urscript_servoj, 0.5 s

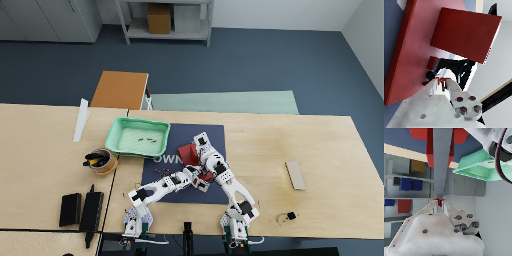R joints -37 -23 15 31 91, 240 -29 168, 77 47 -44, -53 85 -2, 0. L joints 51 5 33 -11 17, 191 -55 62, 53 -70 -48, 47 -23 85, 8. Camera -103 -3 871, 52 -1 -85, 2 -100 2
servoj([-0.6506, -0.4077, 0.2642, 0.5438, 1.5798]) # right
rq_move(255) # right
servoj([0.8837, 0.0851, 0.5755, -0.1837, 0.2909]) # left
rq_move(237) # left

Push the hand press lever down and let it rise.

servoj([-0.6474, -0.3343, 0.3528, 0.4381, 1.5783]) # right
servoj([0.8822, 0.0940, 0.5833, -0.1945, 0.2918]) # left
rq_move(255) # left
